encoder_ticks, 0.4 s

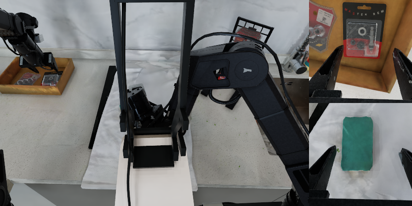R joints 63 128 -52 -50 -48 15, 292 44 65, 77 23 -60, 28 -96 -1, 88. L joints 10 124 -106 32 -3 0, 506 406 70, 35 5 -94, 13 -99 0, 69. Camera -110 12 579, 65 -4 -76, -4 -100 2
2769,3508,1455,1480,1502,2220,88,2162,3457,843,2412,2018,2049,69

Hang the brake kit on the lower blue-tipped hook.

2771,3541,1438,1468,1503,2215,88,2166,3473,855,2390,2010,2062,67
